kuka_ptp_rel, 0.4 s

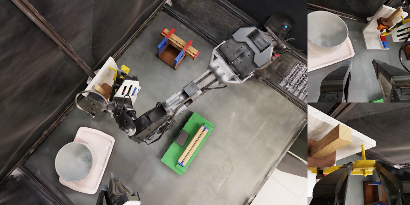R joints -15 42 -30 -59 95 54, 306 -41 165, 77 -42 -48, 6 -70 72, 37. L joints -13 -25 48 61 70 -138, 121 203 199, 76 -33 -56, -6 -90 44, 36. Camera 97 35 766, 12 -14 -98, -77 -64 0

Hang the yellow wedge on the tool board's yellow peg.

R: PTP_REL {A1 -0.74, A2 0.72, A3 -1.16, A4 -0.24, A5 -0.39, A6 -0.74}
R: GRIP(0.0)
L: GRIP(37.2)
